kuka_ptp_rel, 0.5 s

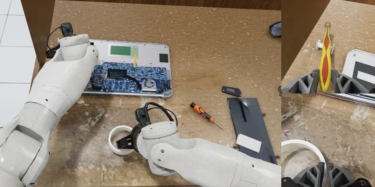R joints -50 -41 20 -123 102 29 -68, 386 -90 43, 53 13 -83, 24 -97 0, 5. L joints 35 -92 -56 -37 -53 30 45, 704 125 62, 71 20 -67, 27 -96 0, 14. Camera 5 2 850, 55 -12 -83, -7 -99 10

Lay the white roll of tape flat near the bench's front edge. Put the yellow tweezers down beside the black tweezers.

R: PTP_REL {A1 -0.74, A2 -1.08, A3 -1.23, A4 1.70, A5 -1.96, A6 -0.32, A7 1.05}
R: GRIP(0.0)
L: PTP_REL {A1 0.00, A2 0.00, A3 0.08, A4 0.04, A5 0.16, A6 -0.15, A7 -0.09}
L: GRIP(0.0)
